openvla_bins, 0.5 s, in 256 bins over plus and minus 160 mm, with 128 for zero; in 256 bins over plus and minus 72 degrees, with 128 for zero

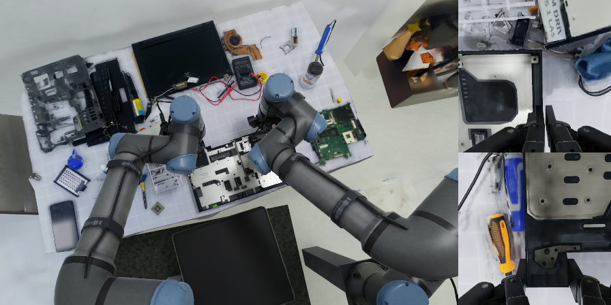R 128 -102 1087, 0 22 98, -95 29 -6, 42. L -109 -41 1081, 1 23 97, -30 -93 22, 4. Camera 1111, 0 -19 -98

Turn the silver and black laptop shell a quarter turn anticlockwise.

129 134 135 128 128 128 5 129 132 136 128 128 129 1
